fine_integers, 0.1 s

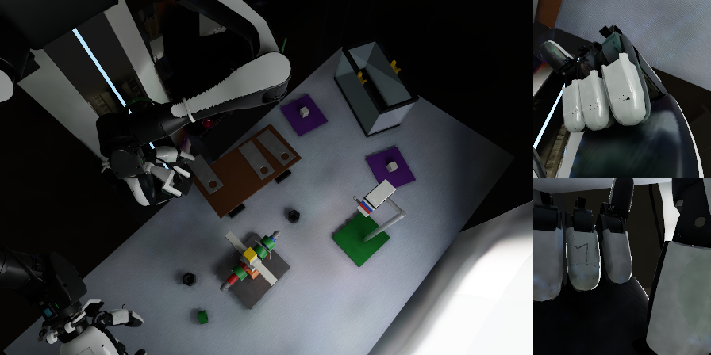R 410 -292 74, 35 69 -63, -89 45 0, 43, tips 39 102 69, 40 34 75, 23 74 8, 39 72 -5, 53 72 -17. L 175 11 109, -28 77 -57, 6 -58 -81, 32, tips 30 -101 72, 31 -43 75, 19 -74 9, 32 -73 -5, 47 -73 -20. Camera 541 -50 857, -27 23 -93, 65 76 0
41049,-29178,7403,-12208,19785,5782,4306,3895,10161,6865,3979,3421,7466,2340,7380,824,3864,7181,-490,5280,7242,-1674,17533,1113,10921,-21847,-2293,2814,3185,3021,-10082,7176,3087,-4345,7467,1945,-7380,882,3203,-7283,-477,4733,-7271,-1992

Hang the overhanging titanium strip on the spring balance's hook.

41057,-29162,7406,-12227,19787,5790,4777,3898,10128,6861,3982,3497,7449,2339,7380,824,3864,7181,-490,5280,7242,-1674,16643,329,9697,-21078,-1655,3142,2822,3019,-10095,7179,3086,-4335,7470,1943,-7380,880,3205,-7283,-474,4733,-7271,-1992
